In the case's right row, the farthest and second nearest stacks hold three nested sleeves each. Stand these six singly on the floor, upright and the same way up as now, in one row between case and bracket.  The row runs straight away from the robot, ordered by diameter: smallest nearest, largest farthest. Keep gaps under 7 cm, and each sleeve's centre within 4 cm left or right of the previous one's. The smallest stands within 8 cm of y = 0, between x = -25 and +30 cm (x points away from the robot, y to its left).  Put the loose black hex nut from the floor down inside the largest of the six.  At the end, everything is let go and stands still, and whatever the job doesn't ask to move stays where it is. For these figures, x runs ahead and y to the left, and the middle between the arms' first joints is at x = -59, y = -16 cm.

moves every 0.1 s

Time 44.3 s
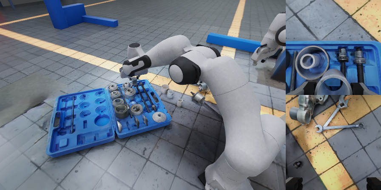C541 R687615456499600499588501547078e742531354 L485657473494598519595500530042e550568370

L531502490
L531501490
L530501488500501500500
L529502489
L530502490
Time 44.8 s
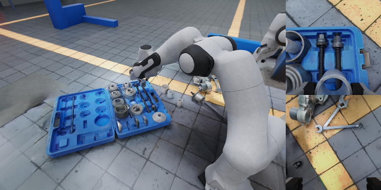C541 R687615456499600499588501547078e742531354 L502658468494598519596500528042e558556366

L531502490500501500500
L530501489
L529500489
L529501489501501501500
L530502490
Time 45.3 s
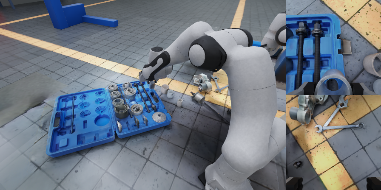C541 R687615456499600499588501547078e742531354 L519659463495598520597500526042e564549363

L530502490
L530501490500501500500
L529501491
L529501490
L529501490
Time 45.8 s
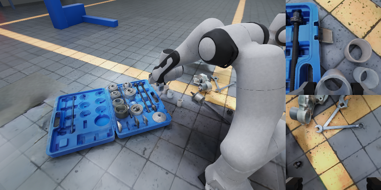C541 R687615456499600499588501547078e742531354 L535660458495598520597500524042e571543360

L529501490500501500500
L529501490
L529502490
L528502490
L528508491500501500500
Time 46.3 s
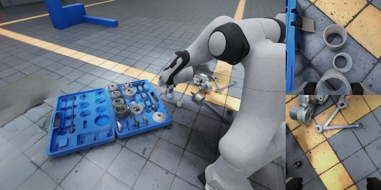C541 R687615456499600499588501547078e742531354 L552661453496598520597500523042e577540357

L525514492
L522516493
L514520497
L504522499
L499523500
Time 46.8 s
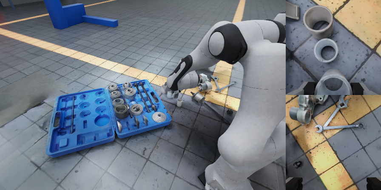C541 R687615456499600499588501547078e742531354 L560671449496598520598499522042e579542360

L500518501
L502511502
L500509502
L498509502
L497509502
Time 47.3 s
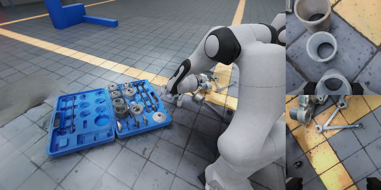C541 R687615456499600499588501547078e742531354 L561677449496598520598499522042e578545364

L498507502
L498506502
L498506502
L498506502
L498504502
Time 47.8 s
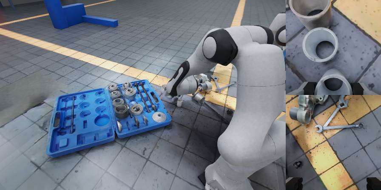C541 R687615456499600499588501547078e742531354 L561680449496598520598499522042e578547366

L498501502
L498500501500500501515
L498500501500500501515
L499500501500500500511
hold
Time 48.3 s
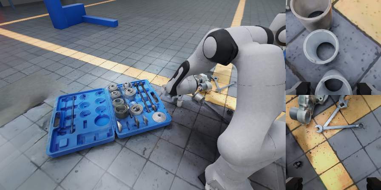C541 R687615456499600499588501547078e742531354 L561680450495598520598500522057e578547366

hold
hold
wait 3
L500492500
L500485500
L497473500
